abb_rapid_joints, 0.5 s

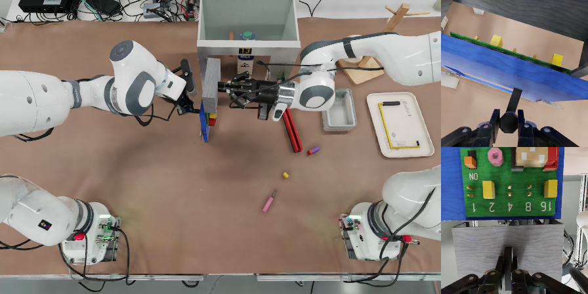R joints -33 38 77 -131 121 138 5, 393 23 318, 11 99 6, -99 11 -2, 10. L joints -29 -5 -14 -141 -31 152 58, 381 141 210, 8 -38 -92, -97 -23 1, 23. Camera -89 21 1043, 35 1 -94, 0 -100 -1
T_ROB_R: MoveAbsJ [-33.4,38.4,77.4,-130.8,120.5,138.3,5.2], vmax, fine, tool0;
T_ROB_R: g_MoveTo 10.2;
T_ROB_L: MoveAbsJ [-29.3,-4.9,-14.3,-141.1,-30.6,152.5,58.3], vmax, fine, tool0;
T_ROB_L: g_MoveTo 22.7;

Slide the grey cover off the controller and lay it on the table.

T_ROB_R: MoveAbsJ [-35.9,36.6,80.0,-132.2,122.2,138.6,6.0], vmax, fine, tool0;
T_ROB_R: g_MoveTo 0.0;
T_ROB_L: g_MoveTo 0.0;
